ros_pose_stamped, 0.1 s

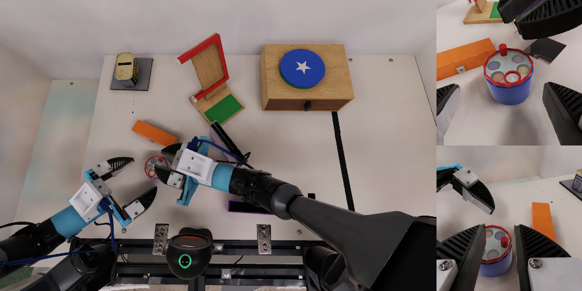R 244 115 95, 28 90 -33, 95 -30 0, 29. L 209 186 50, 62 -64 -45, -74 -67 -7, 89. Camera 142 -26 585, 28 1 -96, 0 -100 -1
right_pose: {position: {x: 0.2438, y: 0.1155, z: 0.0952}, orientation: {x: -0.657, y: -0.484, z: -0.466, w: 0.342}}
right_gripper: {position: 0.0294}
left_pose: {position: {x: 0.2094, y: 0.1860, z: 0.0501}, orientation: {x: 0.771, y: -0.363, z: 0.489, w: 0.186}}
left_gripper: {position: 0.0892}

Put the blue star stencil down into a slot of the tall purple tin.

right_pose: {position: {x: 0.2438, y: 0.1156, z: 0.0952}, orientation: {x: -0.658, y: -0.483, z: -0.466, w: 0.341}}
right_gripper: {position: 0.0305}
left_pose: {position: {x: 0.2103, y: 0.1861, z: 0.0548}, orientation: {x: 0.766, y: -0.364, z: 0.497, w: 0.184}}
left_gripper: {position: 0.0897}
